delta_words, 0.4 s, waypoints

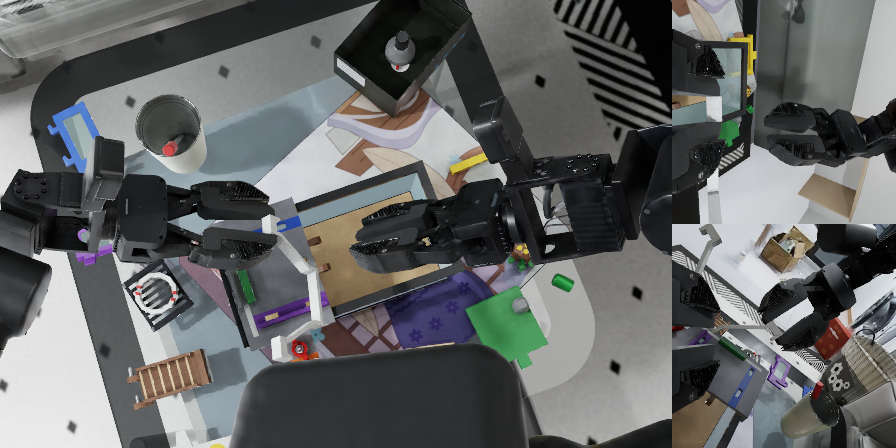R 32 905 177, -88 47 -5, 28 61 75, 16. L -81 914 196, 94 34 1, 10 -25 -96, 23. Camera 1174, 0 98 21, 100 0 0

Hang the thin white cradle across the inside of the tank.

R right 162 up 23 near 5 tipaway 3 cw 1 open 1 L tipaway 0 close 23
